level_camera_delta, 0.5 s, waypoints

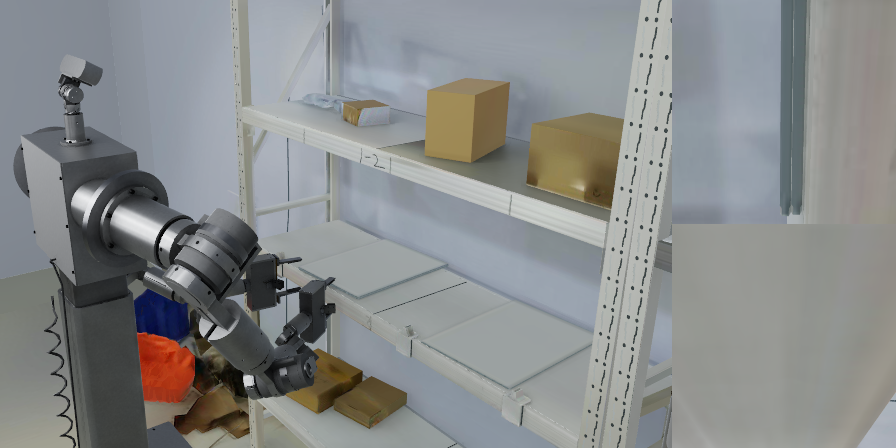R -16 994 2079, 43 0 90, 1 100 0, 96. L -121 952 2139, 88 0 47, 0 100 0, 96. Base. Camera 961, 0 34 94, 100 0 0

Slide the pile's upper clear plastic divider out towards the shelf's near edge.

R500504500500500500500 L500500500500500500499 B500500500
